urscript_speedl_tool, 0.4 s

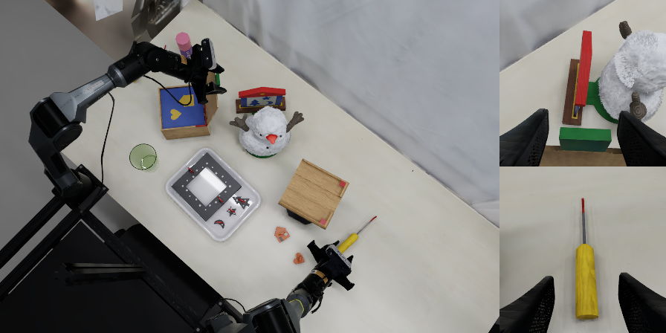R 270 1210 44, 61 58 54, 66 1 -75, 50. L -82 1026 498, 68 73 8, 13 0 -99, 55. Camera 1273, 0 97 24, 100 0 0

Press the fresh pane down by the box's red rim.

speedl(in_tool([0.000, 0.000, 0.000, 0.00, 0.00, 0.00]), a=5) # right
rq_move(128) # right
speedl(in_tool([-0.010, -0.002, -0.061, -0.01, -0.01, 0.00]), a=5) # left
rq_move(114) # left
